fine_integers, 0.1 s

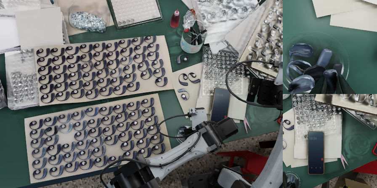R 234 -394 309, 44 -18 -88, -38 -93 0, 98. L 186 -212 45, 27 -5 -96, -10 -99 2, 13. Camera 62 19 1049, 30 -6 -95, -20 -98 0
23442,-39420,30852,29034,-5686,7292,9820,18581,-21157,4512,30719,-1461,4279,1325

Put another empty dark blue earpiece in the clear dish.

23443,-39420,30852,29044,-5662,7294,9820,18898,-21061,5303,30683,-1362,4690,638
